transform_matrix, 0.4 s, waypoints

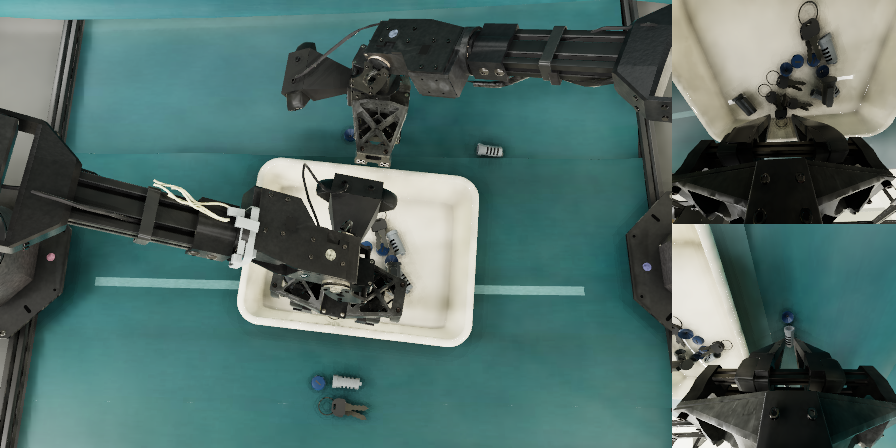R 193 -44 25, 0 -1 -100, 99 -13 0, 13. L -49 12 33, -1 3 -100, -18 -98 -3, 36. Camera -179 -3 797, 29 2 -96, 2 -100 -2
right matrix: 0.129 0.992 0.004 0.193 0.992 -0.129 -0.005 -0.044 -0.005 0.005 -1.000 0.025; gripper: 0.013
left matrix: 0.983 -0.183 -0.007 -0.049 -0.183 -0.983 0.027 0.012 -0.012 -0.026 -1.000 0.033; gripper: 0.036

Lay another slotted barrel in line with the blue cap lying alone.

right matrix: 0.129 0.992 -0.003 0.191 0.992 -0.129 -0.019 -0.048 -0.019 -0.001 -1.000 0.018; gripper: 0.009
left matrix: 0.983 -0.186 -0.007 -0.049 -0.185 -0.982 0.027 0.012 -0.012 -0.026 -1.000 0.025
